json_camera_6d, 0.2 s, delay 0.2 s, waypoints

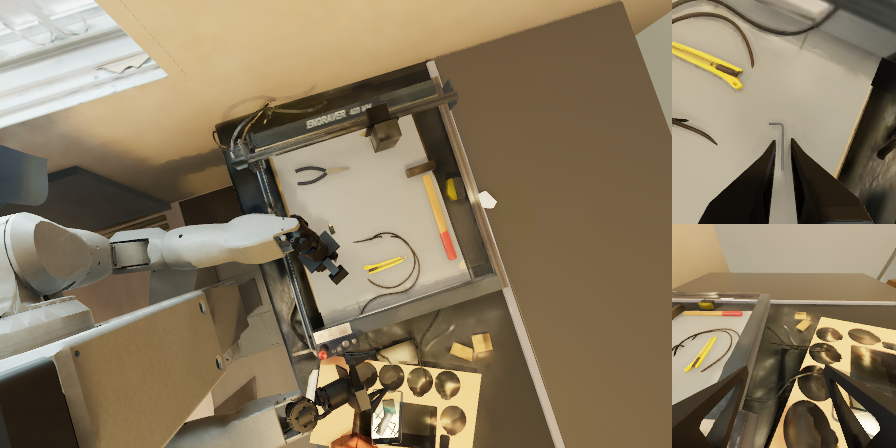R 104 366 920, 88 -29 38, 33 94 -4, 89. L -14 108 1042, 36 41 84, -73 69 -3, 18. Camera 1068, 0 -5 -100
{"right": {"position": [0.104, 0.366, 0.920], "rotation": [0.347, -0.163, -0.924, 0.334, 0.942, -0.041], "gripper": 0.089}, "left": {"position": [-0.014, 0.108, 1.042], "rotation": [0.587, 0.597, -0.547, -0.725, 0.688, -0.027], "gripper": 0.018}}

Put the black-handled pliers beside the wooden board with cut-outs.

{"right": {"position": [0.104, 0.366, 0.920], "rotation": [0.347, -0.163, -0.924, 0.334, 0.942, -0.041], "gripper": 0.089}, "left": {"position": [-0.014, 0.109, 1.042], "rotation": [0.590, 0.593, -0.548, -0.724, 0.689, -0.035], "gripper": 0.020}}
